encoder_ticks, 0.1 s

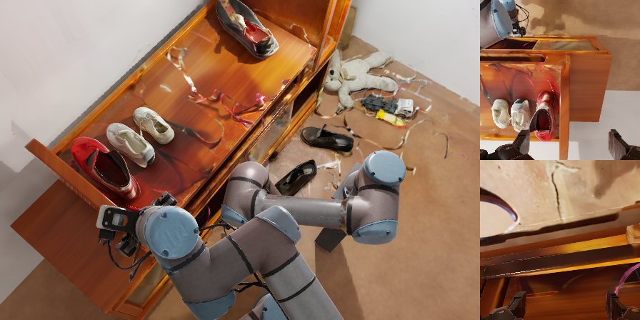R joints 115 21 91 -241 -116 30, 423 -36 101, 70 -17 -70, 24 97 0, 88. L joints 72 -127 111 -102 -82 -15, 367 311 1001, 49 -1 -87, 0 100 -1, 88. Camera 45 376 1871, 25 -33 -91, -79 -61 0
3356,2290,3085,-694,724,2393,88,2871,599,3315,889,1114,1877,88

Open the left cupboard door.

3356,2290,3085,-694,724,2392,84,2871,599,3315,889,1114,1877,88
